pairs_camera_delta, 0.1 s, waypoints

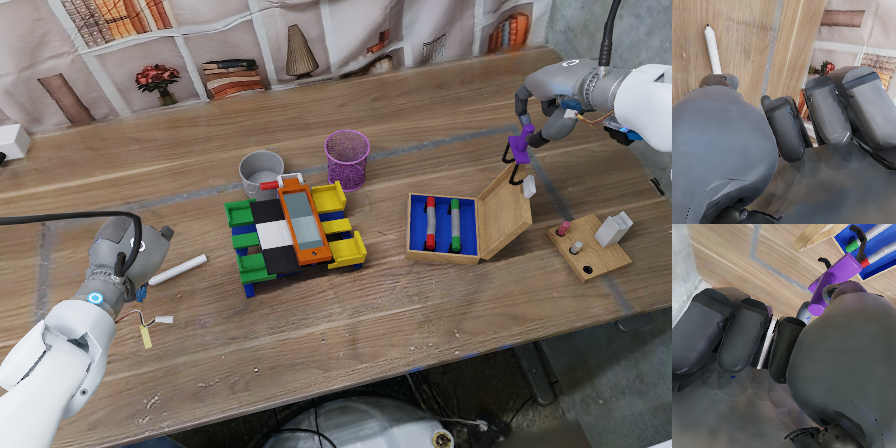R 293 -139 800, 0 50 87, 1 87 -50, 13, tips -31 -158 224, -28 -178 225, -10 -145 131, 11 -149 125, 27 -153 115. L -291 53 798, -37 14 92, 21 -95 23, 33, tips -29 144 235, -29 185 235, -4 146 139, 19 148 135, 33 153 123. Camera 875, 0 -55 -83

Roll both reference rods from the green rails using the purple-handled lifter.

R: position x=-20 y=+17 z=+25 rotation rx=+0.3 ry=-1.4 rz=-2.1 grip=-13 thumb thumb_x=+0 thumb_y=+0 thumb_z=+0 index index_x=+0 index_y=+0 index_z=+0 little little_x=+0 little_y=+0 little_z=+0 | L: position x=+1 y=+0 z=+0 rotation rx=+0.1 ry=+0.0 rz=+0.0 grip=+1 thumb thumb_x=+0 thumb_y=+1 thumb_z=+0 index index_x=+1 index_y=-2 index_z=+0 ring ring_x=+0 ring_y=+0 ring_z=+0
